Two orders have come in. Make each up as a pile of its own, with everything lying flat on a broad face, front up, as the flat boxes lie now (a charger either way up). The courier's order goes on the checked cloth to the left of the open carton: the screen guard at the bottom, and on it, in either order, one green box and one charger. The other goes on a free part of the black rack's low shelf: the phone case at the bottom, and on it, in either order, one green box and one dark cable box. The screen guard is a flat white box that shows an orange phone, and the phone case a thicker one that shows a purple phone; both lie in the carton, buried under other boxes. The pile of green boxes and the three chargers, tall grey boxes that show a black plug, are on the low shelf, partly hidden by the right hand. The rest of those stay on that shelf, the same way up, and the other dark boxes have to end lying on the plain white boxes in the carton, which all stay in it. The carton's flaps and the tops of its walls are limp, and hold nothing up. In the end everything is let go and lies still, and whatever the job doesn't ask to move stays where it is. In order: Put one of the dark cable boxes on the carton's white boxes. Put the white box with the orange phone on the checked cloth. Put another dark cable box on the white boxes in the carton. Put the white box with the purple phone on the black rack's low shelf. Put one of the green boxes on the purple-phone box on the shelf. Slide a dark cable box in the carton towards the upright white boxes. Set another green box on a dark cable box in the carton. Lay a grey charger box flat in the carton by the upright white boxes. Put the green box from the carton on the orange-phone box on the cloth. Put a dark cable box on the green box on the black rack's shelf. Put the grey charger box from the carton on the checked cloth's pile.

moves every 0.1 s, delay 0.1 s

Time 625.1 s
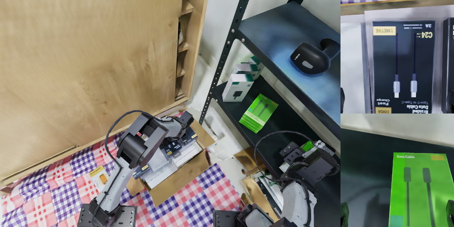C560 R628678311560555559570501428097 L495735344482596523586504550098

R485497528499500501500 L461472482500505500500
R485498528499500500500 L461476481500506500500
R485500528499501500500 L460481478500507499500
R484500530499500499500 L459485475499507500500
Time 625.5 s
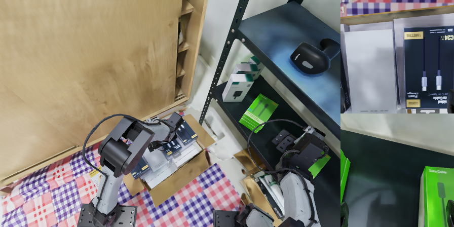C560 R622675321557553563574501433097 L485728339483595525588503548098

R484501530500501498500 L458488474498507500500
R483502530500501497500 L459491474499507500500
R483505530499501497500 L459493473499507500500
R491506518498502499500 L471495480498506500500
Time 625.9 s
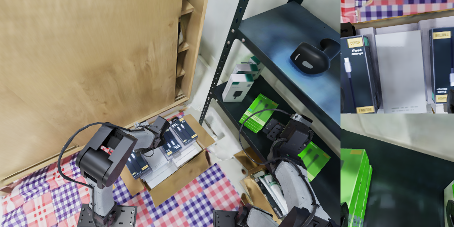C560 R615674333554550567578499438097 L473725332485595526590502544098

R491507518499502498500 L472496480498506500500
R487506523499502498500 L469497478499507499500
R480509530499500497500 L461497471499507500500
R480509531499500497500 L463497473499507500500
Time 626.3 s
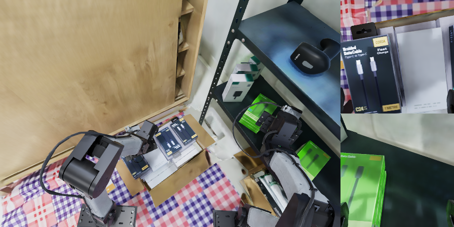C560 R610673342553548570580497441097 L463723326486595527591502541098

R480509531499500496500 L467498475498507500500
R481510530499500496500 L472499477498507499500
R482510531499500496500 L478500482498507499500
R484511529498501496500 L485500487499506499500
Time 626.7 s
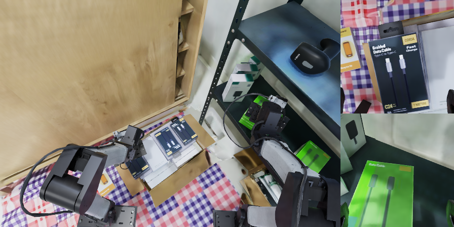C560 R602674354551544573583494445097 L453722320487596527593502538098

R486510527498501496500 L489501491499505499500
R491510517498502496500 L492501492499504499500
R503513511497503497500 L494501492499503500500
R511517508497503498500 L496501493
